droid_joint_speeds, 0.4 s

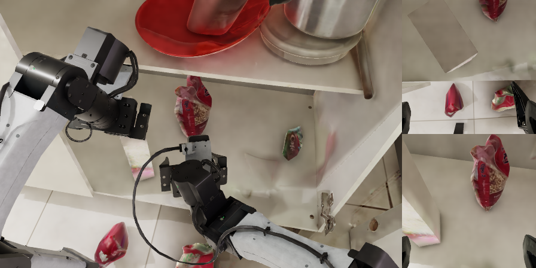R joints 56 77 40 10 28 19, 287 45 392, 83 37 -41, 37 -92 -8, 98. L joints -15 77 98 -85 -7 -13, 269 177 520, 44 0 -90, -1 -100 -1, 98. Camera -93 -54 1031, 58 11 -81, 18 -98 0

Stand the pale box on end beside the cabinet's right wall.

[0.22, 0.66, -0.16, 1.21, 0.12, -0.26, 0.00, 0.00, 0.00, 0.00, 0.00, 0.00, 0.00, 0.00]
